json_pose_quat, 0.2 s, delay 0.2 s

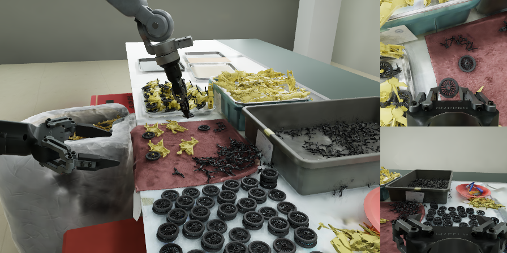R 428 -223 186, 96 12 -26, 12 -99 -1, 102. L 648 278 41, 30 -8 -95, -26 -97 0, 39. Camera 453 -701 421, 19 90 -39, 98 -20 0
{"right": {"position": [0.428, -0.223, 0.186], "rotation": [0.043, -0.791, -0.046, -0.608], "gripper": 0.102}, "left": {"position": [0.648, 0.278, 0.041], "rotation": [0.018, 0.979, -0.130, 0.157], "gripper": 0.039}}

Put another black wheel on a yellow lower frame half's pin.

{"left": {"position": [0.594, 0.272, 0.057], "rotation": [0.025, 0.973, -0.165, 0.157], "gripper": 0.028}}
